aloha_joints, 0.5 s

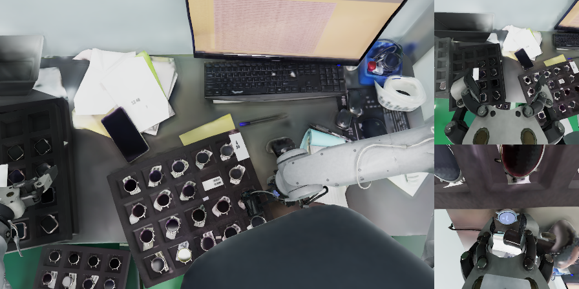R joints 2 -42 -36 -115 -32 -10 57, 279 -196 11, 0 0 -100, 100 -1 0, 52. L joints 79 -54 -111 -124 38 -6 -75, 463 346 323, 79 -22 -57, -26 -96 0, 121. Camera 188 28 1002, 27 -10 -96, -33 -94 0
[1.374, -0.942, -1.939, -2.165, 0.662, -0.104, -1.317, 1.00, 0.039, -0.735, -0.630, -1.999, -0.562, -0.171, 0.997, 0.43]

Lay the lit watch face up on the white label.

[1.374, -0.942, -1.939, -2.165, 0.662, -0.104, -1.317, 1.00, 0.068, -0.718, -0.624, -2.029, -0.539, -0.179, 1.020, 0.22]
